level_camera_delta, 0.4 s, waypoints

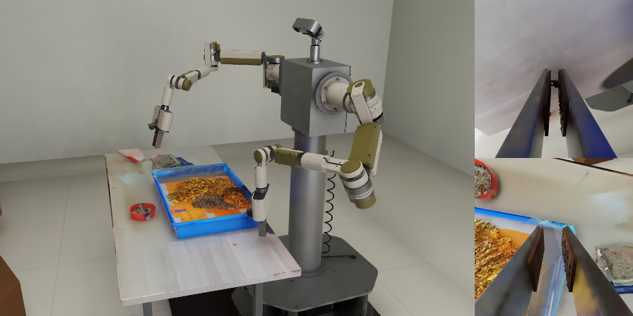R -368 667 2006, -25 96 -12, -47 -1 88, 18. L 93 845 1514, 5 100 0, 21 -1 98, 7. Camera 890, 0 34 94, 100 0 0

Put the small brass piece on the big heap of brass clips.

R500500500500500500501 L498408502501500486493
